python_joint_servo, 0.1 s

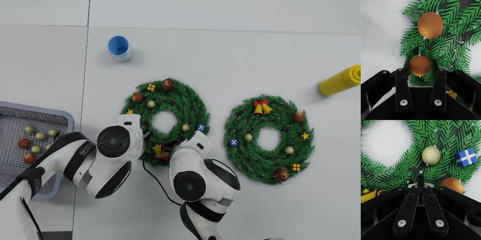R joints 49 15 -10 -126 -24 156 57, 486 -14 32, 35 4 -94, 8 -100 -2, 0. L joints -13 7 -22 -130 4 136 -82, 457 137 35, -1 0 -100, 74 -67 0, 42. Camera 435 1 867, 15 -1 -99, 2 -100 1
right.servo_j([0.853, 0.253, -0.174, -2.196, -0.413, 2.725, 1.003])
right.gripper.move(0.000)
left.servo_j([-0.227, 0.121, -0.378, -2.261, 0.078, 2.379, -1.429])
left.gripper.move(0.042)

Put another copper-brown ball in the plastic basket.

right.servo_j([0.850, 0.275, -0.178, -2.200, -0.415, 2.732, 1.007])
left.servo_j([-0.227, 0.107, -0.375, -2.269, 0.077, 2.377, -1.427])
